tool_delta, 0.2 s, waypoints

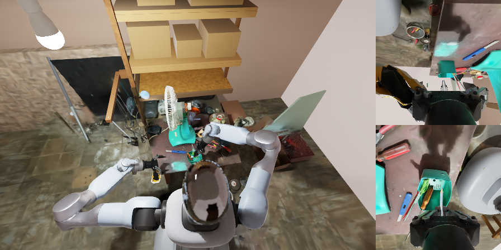R 74 1103 568, -41 88 -23, 37 -7 -93, 6. L -124 1076 493, 86 42 27, -30 -1 96, 103. Camera 1216, 2 78 62, 100 -2 0

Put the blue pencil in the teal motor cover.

R500498498500500500494 L500500500500500500501
